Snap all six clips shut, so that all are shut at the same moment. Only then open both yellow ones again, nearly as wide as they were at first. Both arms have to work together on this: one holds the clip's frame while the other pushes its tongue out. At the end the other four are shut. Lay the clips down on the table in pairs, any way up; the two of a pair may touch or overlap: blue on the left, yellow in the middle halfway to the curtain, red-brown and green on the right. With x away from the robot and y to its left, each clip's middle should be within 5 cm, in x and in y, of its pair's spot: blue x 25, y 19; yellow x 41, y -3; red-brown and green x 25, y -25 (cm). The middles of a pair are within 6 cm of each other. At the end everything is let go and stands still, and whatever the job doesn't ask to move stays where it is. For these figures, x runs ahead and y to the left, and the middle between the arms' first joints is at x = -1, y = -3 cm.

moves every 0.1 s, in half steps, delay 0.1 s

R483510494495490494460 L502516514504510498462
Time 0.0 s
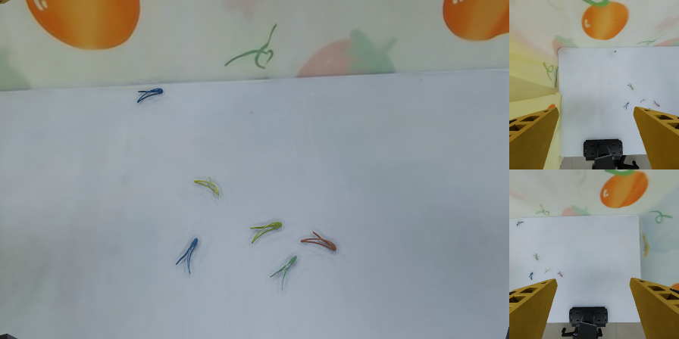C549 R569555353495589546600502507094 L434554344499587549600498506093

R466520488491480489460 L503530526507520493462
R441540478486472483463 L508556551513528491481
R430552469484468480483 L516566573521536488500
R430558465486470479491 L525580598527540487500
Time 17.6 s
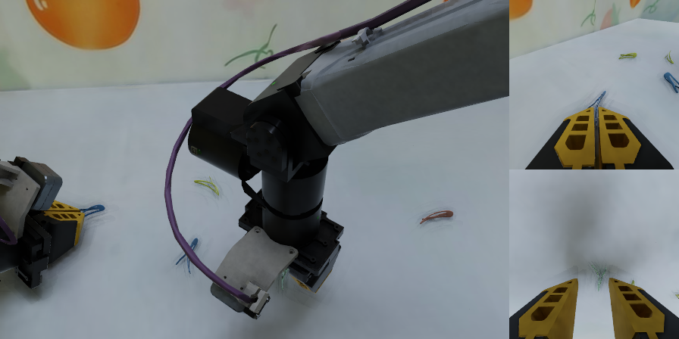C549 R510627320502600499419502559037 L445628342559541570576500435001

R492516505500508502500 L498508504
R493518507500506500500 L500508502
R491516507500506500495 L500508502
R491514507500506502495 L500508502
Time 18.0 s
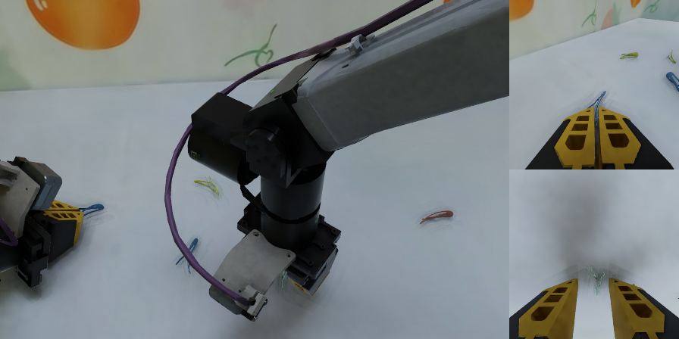C549 R509629321501600499420502560035 L445628342559540570577500436001

R493508507500506502494 L500506500496500498514
R494504505500506502494 L500504502496500498510
R498504502500506502494
R498502502500506500494
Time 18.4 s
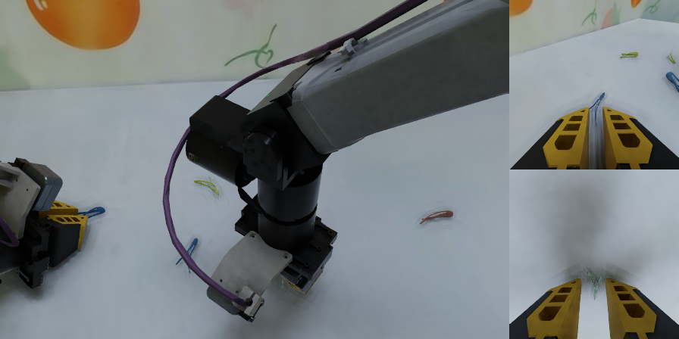C549 R508630321501600500420501560026 L445628342559541570576499436011

R498502502498506500494
R498502502498506500494
R498500502500504500494
R498498502500502502494 L500504498
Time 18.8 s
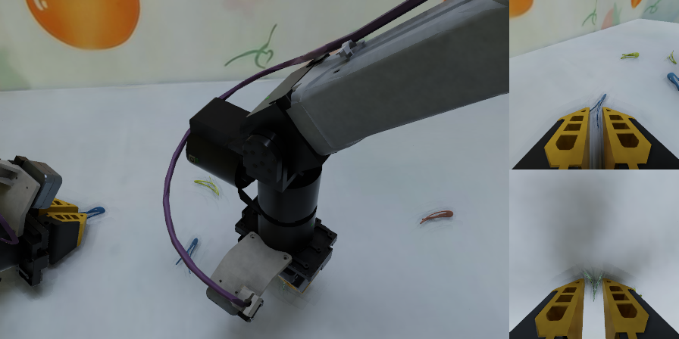C549 R509630321501600500421501561017 L445628343559541570576499436011

R498498502500502502494
R498498502500500502495
R496498502500500500495
R498498502500500500495
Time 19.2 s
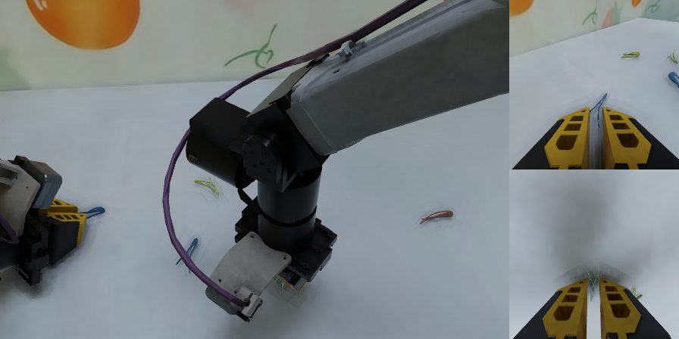C549 R509630321501600500421501561010 L445629343559541570577499436011

R498498502500500500495
R498498502500500500495
R498498502
R498498502
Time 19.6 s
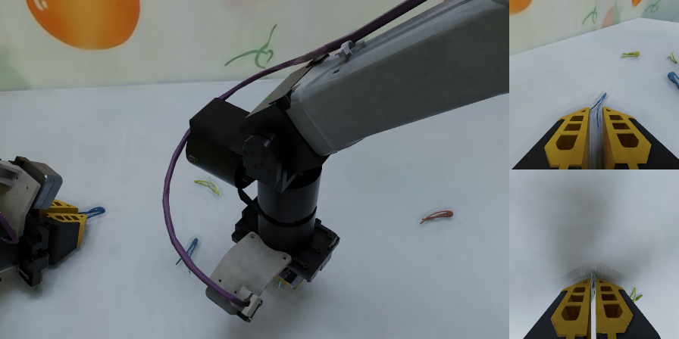C549 R509631321501600500421501561003 L445629343559541569577498436011

R498498502
R507480505500500500507 L502480496
R515464508 L505460493
R547450527500512500500 L517444488485496506500
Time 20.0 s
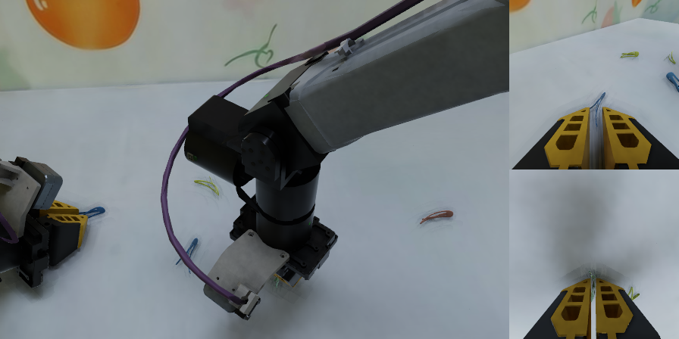C549 R508630322500600500422500562003 L445628342560542569577496436011

R577438540500522500500 L527436485469492507500
R606440553500530500500 L544450475453486511525
R618450553498530498500 L551470466439480513525
R624470553496530496500 L554490458431476518513
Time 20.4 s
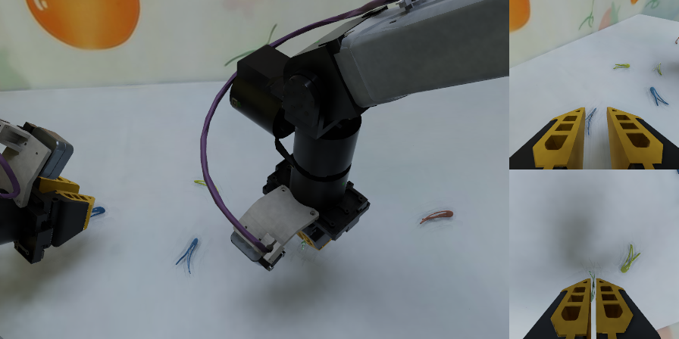C549 R521622333499600502435498576003 L452616341555554563577496436036

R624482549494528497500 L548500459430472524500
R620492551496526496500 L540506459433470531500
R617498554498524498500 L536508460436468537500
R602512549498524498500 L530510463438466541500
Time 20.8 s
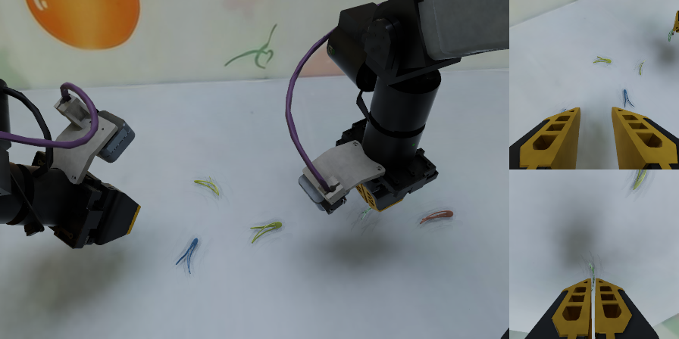C549 R541621344500600501454499589000 L465616335545579542579486441036

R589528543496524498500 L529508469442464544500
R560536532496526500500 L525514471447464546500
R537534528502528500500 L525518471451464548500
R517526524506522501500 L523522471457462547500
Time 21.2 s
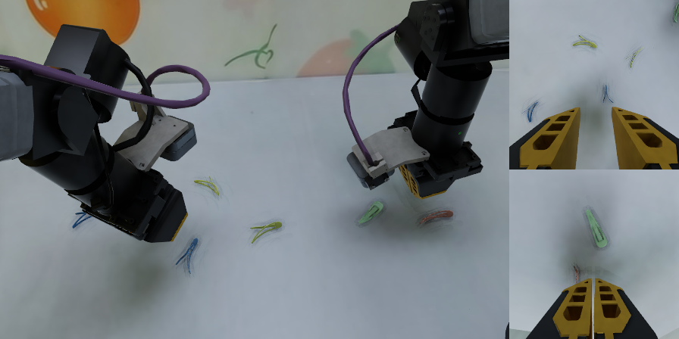C549 R554626349501600497470504595000 L475617330525595519585487450036

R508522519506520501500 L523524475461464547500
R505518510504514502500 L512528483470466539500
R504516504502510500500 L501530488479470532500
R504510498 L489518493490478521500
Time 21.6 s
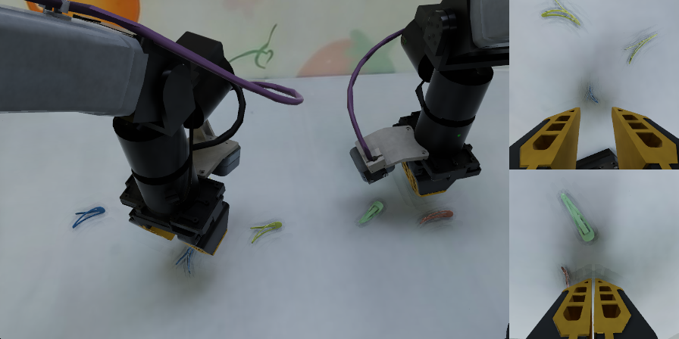C549 R554628352500600499476501597000 L481622327508600502591494460036

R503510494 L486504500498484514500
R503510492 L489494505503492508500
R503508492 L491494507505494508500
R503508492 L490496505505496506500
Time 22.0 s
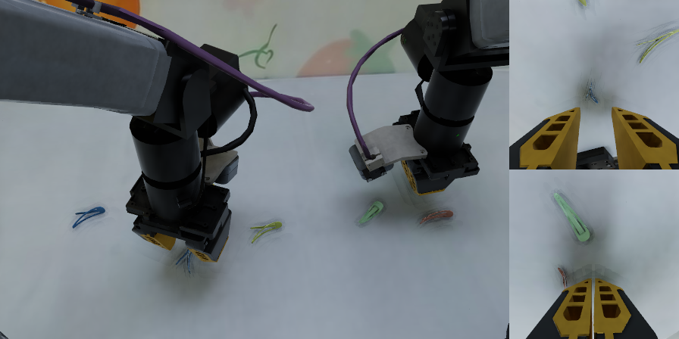C549 R554629352500600500478500597000 L481624326502600498594497467036

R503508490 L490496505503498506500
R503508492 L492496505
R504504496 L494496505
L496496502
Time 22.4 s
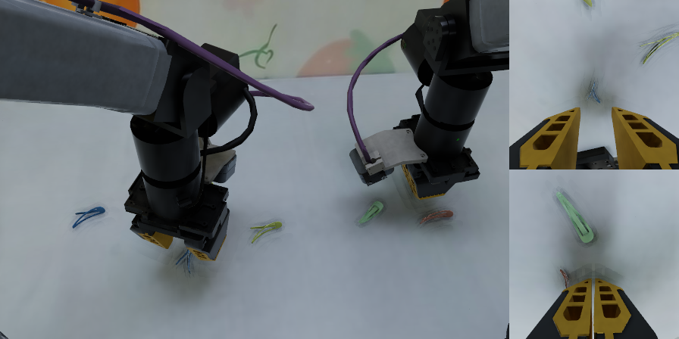C549 R555629351500600499478501598000 L480623327500600499595499467036

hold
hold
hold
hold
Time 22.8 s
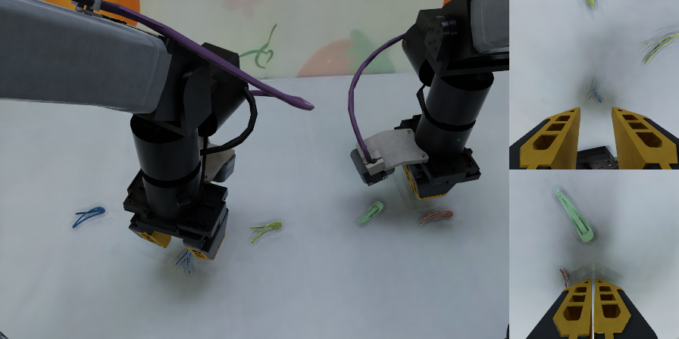C549 R555630351500600499479501598000 L480623327500600499595500467036

L503506510
L502514518502502500500
L502518516
L502520514
L502520516
L504522516506504497500
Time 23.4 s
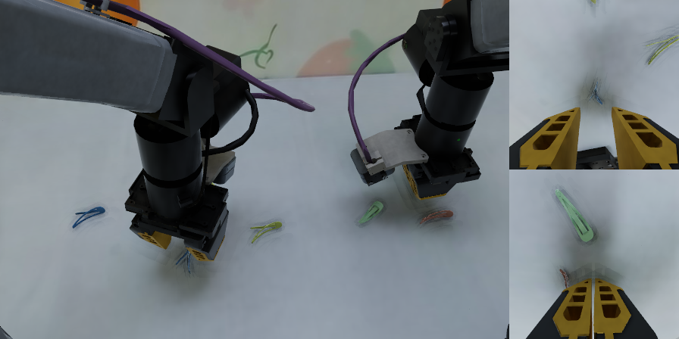C549 R555630351500600499479501598000 L480624327498600497595501467036

L504526516506504497500
L501528512
L501532508
L500534504
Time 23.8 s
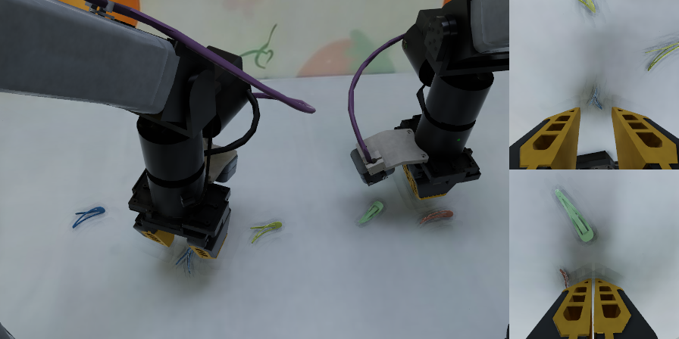C549 R555630351500600499479501598000 L480626328499600499595500468036

L498532502502504498495
L498530502502504498495
R500500500500498500518 L500526502502504498495
R500500498500500500518 L500522502502504498495
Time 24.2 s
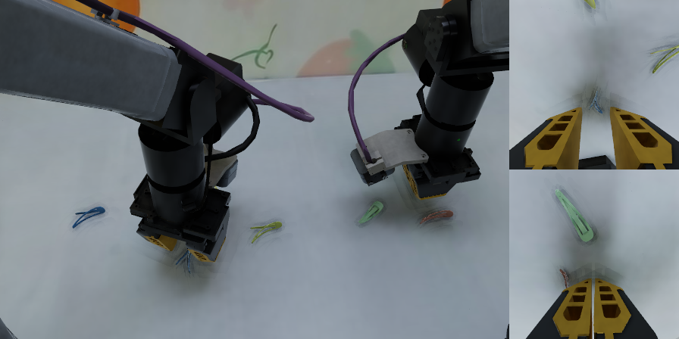C549 R555630351500600499479501598008 L480628328499600499595500467030

R500500498500500500510 L498520502500504500495
L498520500500504500495
L498520500500502500495
L498516502502504498495
